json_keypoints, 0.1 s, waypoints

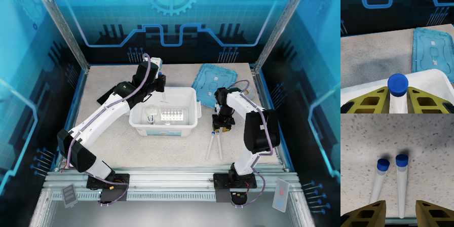R 243 -255 69, -24 0 -97, 0 -100 0, 27. L 382 50 319, 78 -32 -54, -28 -95 15, 14. Camera -165 2 959, 50 0 -87, 0 -100 0
{"right": {"points": [271.8, -255.0, 185.3, 242.5, -231.3, 69.0, 242.6, -278.0, 68.8]}, "left": {"points": [289.0, 88.9, 383.7, 377.6, 34.4, 321.4, 387.2, 66.5, 316.2]}}

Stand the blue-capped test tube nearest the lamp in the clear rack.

{"right": {"points": [270.8, -254.0, 185.0, 241.6, -231.6, 68.6, 241.8, -277.3, 68.7]}, "left": {"points": [298.4, 78.0, 363.7, 398.6, 24.0, 323.1, 407.9, 50.5, 320.6]}}
